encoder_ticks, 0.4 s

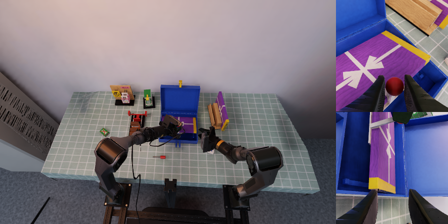R joints 12 95 -15 -31 -53 -61, 301 -130 100, 69 58 -43, 54 -2 84, 32. L joints -33 103 -47 55 -23 -59, 330 -5 104, 45 -65 -61, -69 -69 23, 19. Camera -126 20 1053, 50 3 -86, 2 -100 -2
2185,3130,1875,1690,1441,1349,32,1671,3221,1514,2674,1786,1373,19

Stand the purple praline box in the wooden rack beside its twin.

2185,3130,1875,1690,1441,1349,31,1696,3211,1464,2813,1795,1245,5
